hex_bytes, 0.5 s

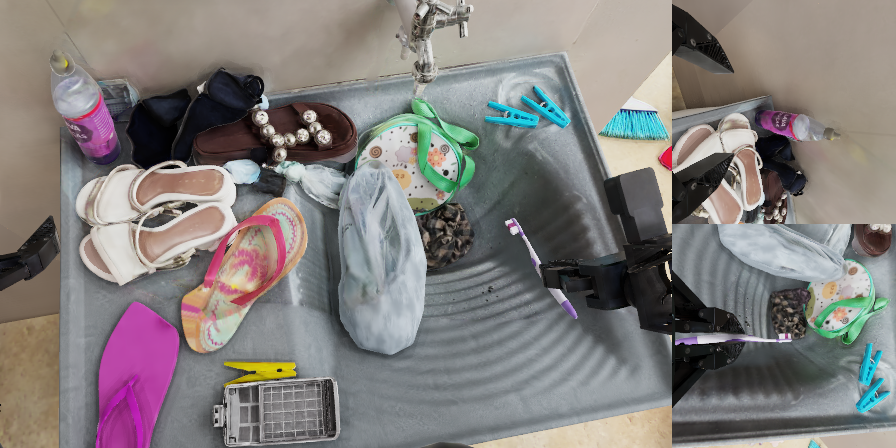R 311 750 218, -22 92 33, 95 12 28, 10. L -405 634 259, 7 57 82, 100 1 -9, 103. Camera 769, 0 93 36, 100 0 0

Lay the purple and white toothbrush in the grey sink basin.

80B710A8A79454F8A9FFF800800800800800800000
